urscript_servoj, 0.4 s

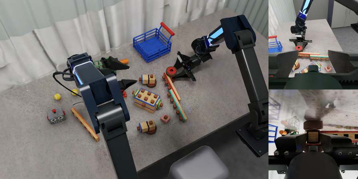R joints -14 151 93 -32 -60 -99, 446 -214 39, 19 85 -49, -98 17 -9, 31. L joints -4 114 87 -61 68 -86, 363 63 300, -8 -93 -37, -99 11 -6, 65. Camera -169 354 1037, 51 -29 -81, -51 -86 -1
servoj([-0.2483, 2.6433, 1.6162, -0.5606, -1.0542, -1.7275]) # right
rq_move(160) # right
servoj([-0.0703, 1.9837, 1.5178, -1.0696, 1.1940, -1.4923]) # left
rq_move(56) # left

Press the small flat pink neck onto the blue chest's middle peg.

servoj([-0.2490, 2.6429, 1.6174, -0.5666, -1.0575, -1.7295]) # right
rq_move(114) # right
rq_move(53) # left
